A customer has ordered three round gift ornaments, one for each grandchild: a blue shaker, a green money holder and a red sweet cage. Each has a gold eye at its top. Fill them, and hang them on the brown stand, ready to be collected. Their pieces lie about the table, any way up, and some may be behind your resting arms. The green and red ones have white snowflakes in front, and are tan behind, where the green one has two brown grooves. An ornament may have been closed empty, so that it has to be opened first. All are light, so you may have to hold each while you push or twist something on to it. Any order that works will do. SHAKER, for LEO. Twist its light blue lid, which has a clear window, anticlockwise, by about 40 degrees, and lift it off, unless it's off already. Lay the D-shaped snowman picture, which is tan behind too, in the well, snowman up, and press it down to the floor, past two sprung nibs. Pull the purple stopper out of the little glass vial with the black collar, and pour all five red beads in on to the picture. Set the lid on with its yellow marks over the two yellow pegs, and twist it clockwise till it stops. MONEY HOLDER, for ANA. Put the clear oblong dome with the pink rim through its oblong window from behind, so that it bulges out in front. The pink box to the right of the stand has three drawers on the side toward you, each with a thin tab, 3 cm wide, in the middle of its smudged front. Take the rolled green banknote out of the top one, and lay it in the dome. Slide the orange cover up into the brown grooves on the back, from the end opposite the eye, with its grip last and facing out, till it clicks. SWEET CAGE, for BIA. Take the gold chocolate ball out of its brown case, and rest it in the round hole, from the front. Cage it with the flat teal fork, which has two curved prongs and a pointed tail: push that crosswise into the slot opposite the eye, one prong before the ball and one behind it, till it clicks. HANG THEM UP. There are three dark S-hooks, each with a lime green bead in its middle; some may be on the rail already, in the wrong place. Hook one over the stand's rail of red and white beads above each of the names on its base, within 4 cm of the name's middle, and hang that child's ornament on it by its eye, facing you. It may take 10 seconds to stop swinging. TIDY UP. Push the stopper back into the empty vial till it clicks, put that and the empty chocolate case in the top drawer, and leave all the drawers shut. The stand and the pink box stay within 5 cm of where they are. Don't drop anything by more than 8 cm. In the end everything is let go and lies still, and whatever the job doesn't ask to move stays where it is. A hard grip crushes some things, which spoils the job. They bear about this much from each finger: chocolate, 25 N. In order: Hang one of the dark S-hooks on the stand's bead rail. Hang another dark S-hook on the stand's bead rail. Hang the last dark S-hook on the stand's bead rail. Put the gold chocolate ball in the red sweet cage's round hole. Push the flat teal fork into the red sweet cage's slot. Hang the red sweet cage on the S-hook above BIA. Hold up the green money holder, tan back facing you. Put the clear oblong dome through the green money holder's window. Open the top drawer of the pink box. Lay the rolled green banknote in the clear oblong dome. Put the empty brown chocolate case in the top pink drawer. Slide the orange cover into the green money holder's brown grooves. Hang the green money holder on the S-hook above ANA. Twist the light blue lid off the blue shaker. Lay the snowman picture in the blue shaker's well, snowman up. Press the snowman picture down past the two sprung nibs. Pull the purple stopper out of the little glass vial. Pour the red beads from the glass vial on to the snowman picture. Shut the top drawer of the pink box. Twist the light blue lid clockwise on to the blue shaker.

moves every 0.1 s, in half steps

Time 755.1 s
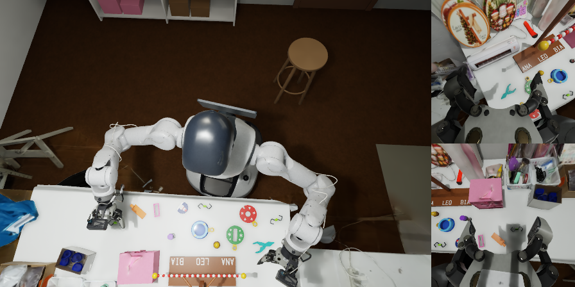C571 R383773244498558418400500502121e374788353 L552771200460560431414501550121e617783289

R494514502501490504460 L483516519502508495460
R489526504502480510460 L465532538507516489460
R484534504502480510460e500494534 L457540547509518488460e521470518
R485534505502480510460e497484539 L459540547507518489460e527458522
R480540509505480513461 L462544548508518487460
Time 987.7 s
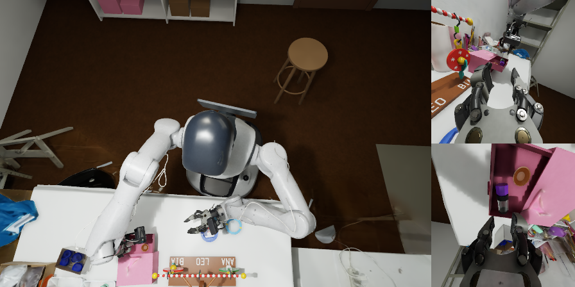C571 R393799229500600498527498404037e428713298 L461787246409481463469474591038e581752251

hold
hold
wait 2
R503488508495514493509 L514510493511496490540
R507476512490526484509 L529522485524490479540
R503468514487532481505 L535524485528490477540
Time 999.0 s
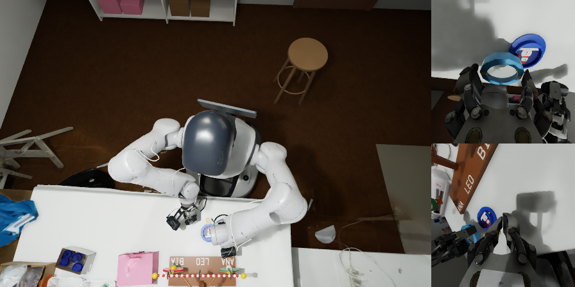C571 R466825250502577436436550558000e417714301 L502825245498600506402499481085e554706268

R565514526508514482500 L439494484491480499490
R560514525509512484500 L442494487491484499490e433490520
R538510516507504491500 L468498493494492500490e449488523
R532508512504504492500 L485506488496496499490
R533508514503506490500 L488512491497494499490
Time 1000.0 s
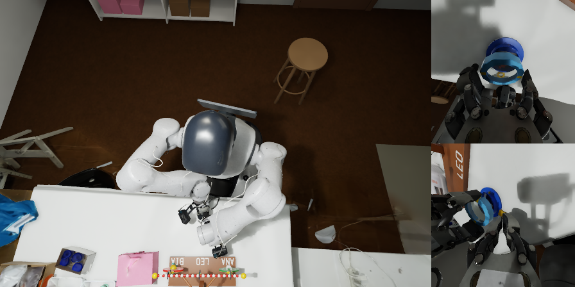C571 R482829256506581441453555570000e421721293 L489828243497600500405498468085e538706272

R515504507503502497500 L494504494497498499490
R515504507503504497500 L494506496
R515504507 L495508498498498501490
R511502507501500497500 L495504498e484498510
R506502504 Le486498509
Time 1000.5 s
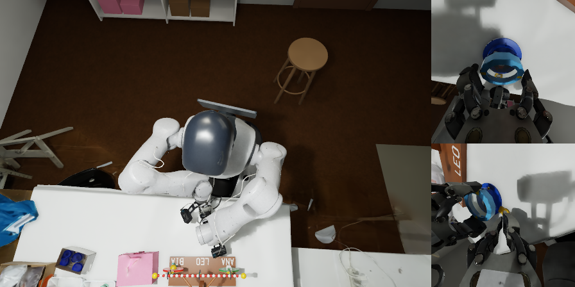C571 R485829257507581442456555571000e423722292 L488829243497600499406497467085e535707272

R504502505 L501500496
R503502503
R503502503
R503502503
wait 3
L502506499
L501512497
L502514499
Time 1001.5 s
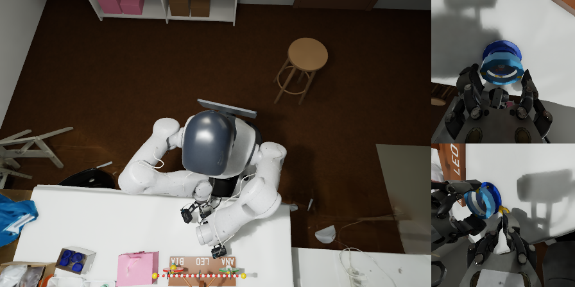C571 R485829257507581442456555571000e423722292 L488830242497600499406497467085e534707272

L500512500
L499508498
L501504497
L502502495503500501490
L501502496504500501490
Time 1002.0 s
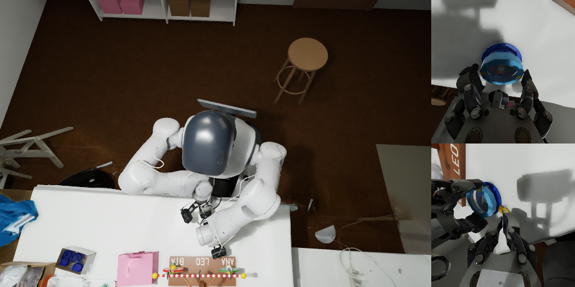C571 R485829257507581442456555571000e423722292 L488832242497600500406497467085e534709271

L501502496509500501490
L501504496513500502490
L502504495513500502490
L501506496513500502490e496514489
L501508497511498502490e490510495
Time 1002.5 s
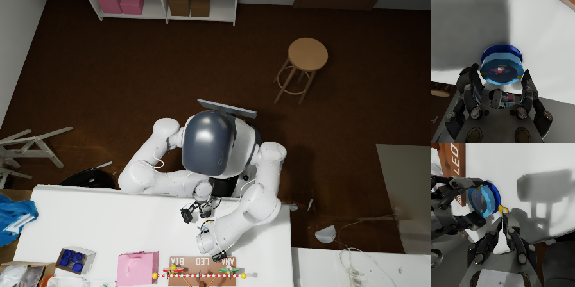C571 R485829257507581442456555571000e423722292 L488833241495599511406499467085e535712267

L502510495
L502512499
L501516502
L501514502
L501510502
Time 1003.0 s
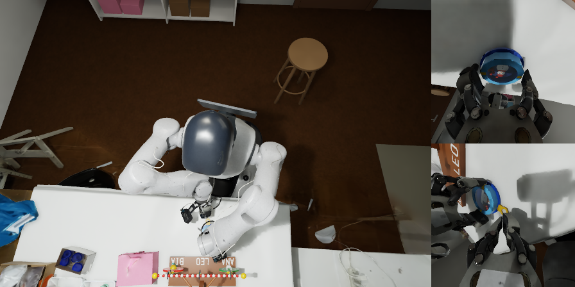C571 R485829257507581442456555571000e423723292 L488835241495599512406500466085e534714266

R502508489 L500504500
R503514478
R499516475
R500512481
R500512487 Le489500506
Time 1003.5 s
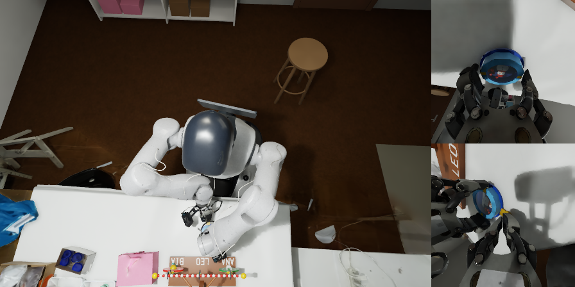C571 R486832253508581442456555571000e424724290 L488836241495599512406499466085e533714266

R498514490 Le489500506
R499514492
R499512492
R498508494
R499506496
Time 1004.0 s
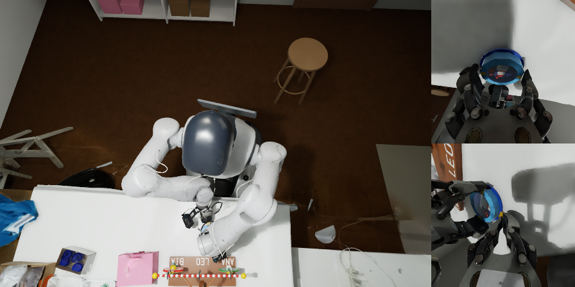C571 R486835252507581443456554571000e425726289 L488836241495599512406499466085e532714267

R499506496
R499504496 L503502501502514499490
R497502497 L503502501502528499490
R497502499 L503502503502530499490
R496502499 L502502506502530499490
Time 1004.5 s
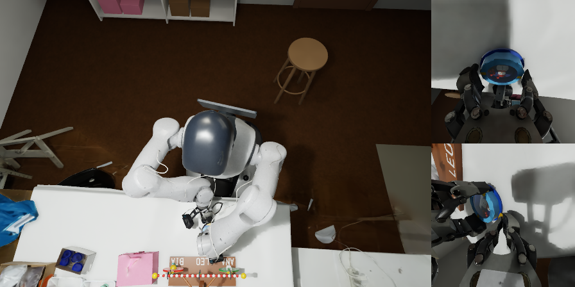C571 R486835251508581442456555571000e425727289 L489836240497599513401500485085e532715266

R496502499 L502502506500530500490
R496502499 L502502506500530500490
L502502506502532499490e505508492
L502502506502532499490e507510489
L502502506502530499490
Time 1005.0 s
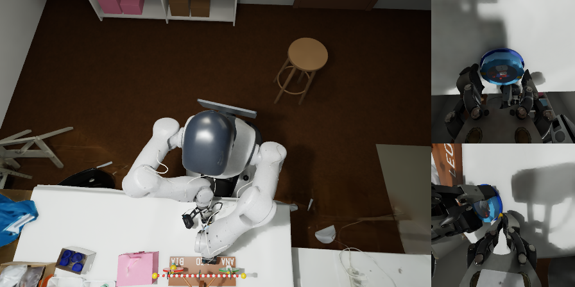C571 R486835251508581442456555571000e425727289 L489836240501599513401499514085e532716265

L502502506502530499490
L502502506502530499490
L504502505502530499490
L502502506502530499490e504508492
L502502506502530499490e507508491
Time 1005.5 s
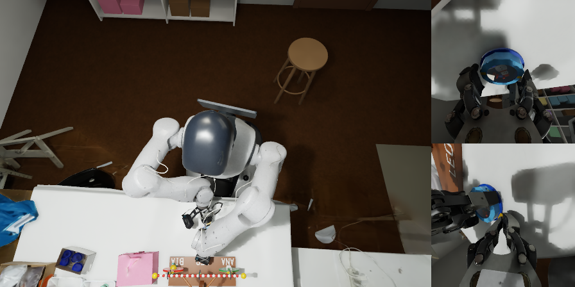C571 R486835251508581442456555571000e425727289 L489836239505599512409499541085e531716265

L502502506502516499490
L502502506
L502502506
L502502506
L502502506
L503502503
L503502503
L501502504
L501502504
L501502504
L501502504
L501502504
L501502504
R497480510501506502500 L501502504
R497462514501512502500 L501502504
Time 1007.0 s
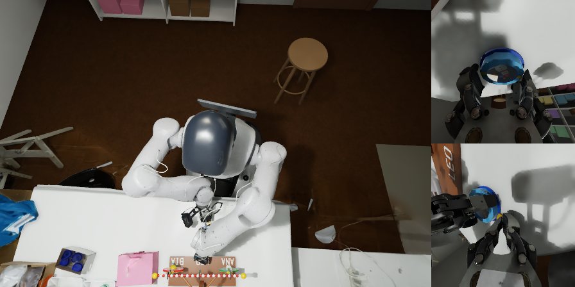C571 R485834252504582443458553573000e425726289 L489836239505599512411499545085e532717265

R509452512497510499500
R508470504
R505460509 L501472504
R500440519 L501442504
R504452511e474488516 L495450491
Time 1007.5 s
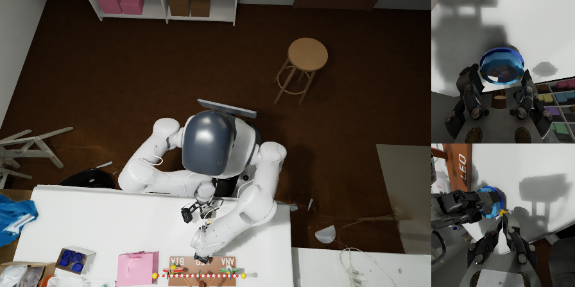C571 R485823256502582442461554575000e422721293 L490830241507599514411500545085e533714266

R504478501e484502504 L493478488e516494498
R504496501 L498494494e512502493
R504496499 L494496496
R504496499 L496496495
R504496499 L496494495
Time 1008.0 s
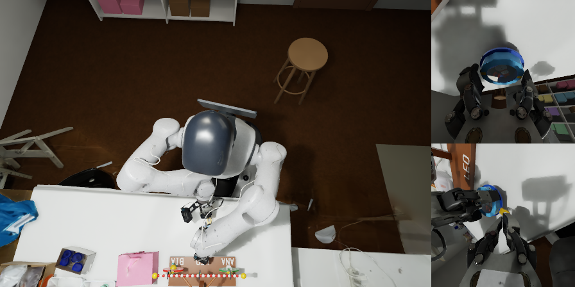C571 R485822256503581442461554574000e421721294 L490829241506599513411500545085e534713266

R504498499 L498494494
L498496494
L497498497
L499500498
hold
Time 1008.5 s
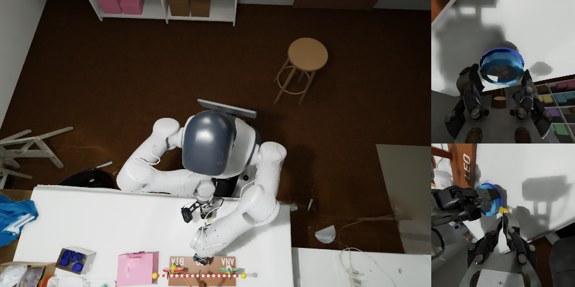C571 R486822256503581442461555574000e421721294 L489828240506599512411500545085e534713266

hold
hold
hold
hold
hold
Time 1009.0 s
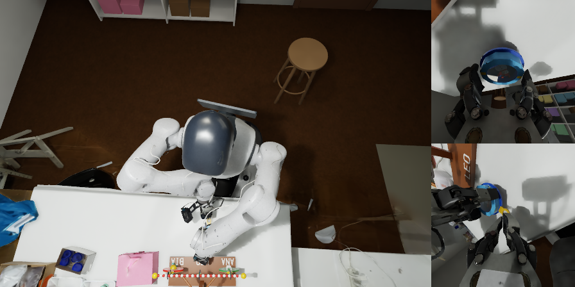C571 R486822256503581442461554574000e421721293 L489828240506599512411500545085e534713266

hold
hold
hold
hold
hold
